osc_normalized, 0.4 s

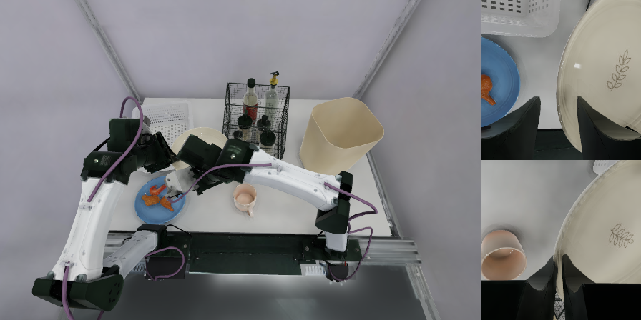R 179 120 236, 23 47 -85, 81 39 43, 4. L 229 247 242, 64 -18 -74, 23 -88 42, 37. Camera -123 10 837, 51 2 -86, 2 -100 -1

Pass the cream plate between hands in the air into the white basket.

[0.000, 0.000, 0.000, 0.000, 0.000, 0.000, 1.00, -0.002, 0.000, 0.005, 0.000, -0.004, 0.000, 0.17]
